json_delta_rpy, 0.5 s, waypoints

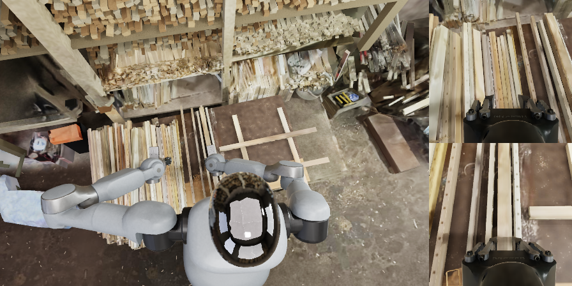R 394 66 62, 34 5 -94, 15 -99 0, 28. L 363 309 229, 42 0 -91, 0 -100 0, 46. Camera -37 49 1579, 33 0 -94, -5 -100 -1

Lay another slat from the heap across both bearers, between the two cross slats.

{"right": {"position": {"x": 4.0, "y": -117.0, "z": 2.3}, "rotation": {"roll": 0.1, "pitch": 0.1, "yaw": -32.4}, "grip": 0.00}, "left": {"position": {"x": -0.1, "y": 0.1, "z": 0.1}, "grip": 0.46}}
